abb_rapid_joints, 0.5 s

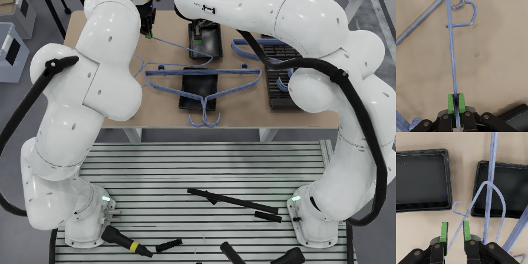R joints 37 26 1 -81 0 107 128, 550 14 155, 0 0 -100, -100 -2 0, 19. L joints -69 36 63 -96 -35 109 -64, 612 205 107, -2 -1 -100, 92 -40 -1, 4. Camera -192 7 945, 42 0 -91, 0 -100 0
T_ROB_R: MoveAbsJ [37.2,26.3,0.9,-80.8,-0.2,107.0,127.8], vmax, fine, tool0;
T_ROB_R: g_MoveTo 19.4;
T_ROB_L: MoveAbsJ [-69.4,35.8,63.4,-95.9,-34.6,108.8,-64.2], vmax, fine, tool0;
T_ROB_L: g_MoveTo 4.1;

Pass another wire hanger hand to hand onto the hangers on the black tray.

T_ROB_R: g_MoveTo 19.8;
T_ROB_L: MoveAbsJ [-81.6,30.6,70.8,-105.8,-33.1,112.6,-82.5], vmax, fine, tool0;
T_ROB_L: g_MoveTo 0.2;
